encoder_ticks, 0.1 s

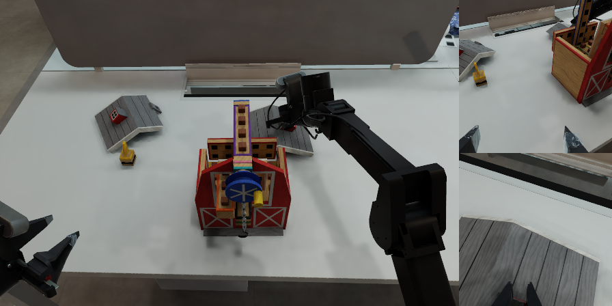R joints 14 150 134 -23 -7 -5, 662 -117 71, 71 30 -63, 38 -93 -2, 11. L joints 34 39 33 -28 57 31, 245 297 216, 84 -45 -31, -47 -88 0, 60. Camera -1 -1 701, 64 4 -77, 2 -100 -3
2203,3753,3576,1781,1971,1996,11,2438,2496,2422,1725,2701,2398,60

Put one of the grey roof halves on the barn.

2193,3724,3545,1703,1975,1984,9,2438,2496,2422,1725,2701,2398,60
